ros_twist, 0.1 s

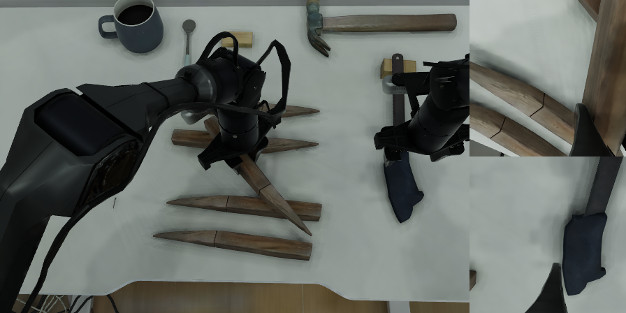R 334 -258 89, 2 1 -100, 9 -100 0, 69. L 337 14 66, -10 -4 -99, 58 -81 -3, 27. Camera -5 0 842, 41 3 -91, 0 -100 -3

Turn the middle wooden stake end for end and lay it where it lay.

right_twist: {linear: {x: 0.000, y: 0.003, z: -0.048}, angular: {x: -0.02, y: -0.01, z: 0.02}}
right_gripper: {position: 0.069}
left_twist: {linear: {x: 0.006, y: 0.039, z: -0.041}, angular: {x: 0.01, y: -0.01, z: 1.74}}
left_gripper: {position: 0.000}
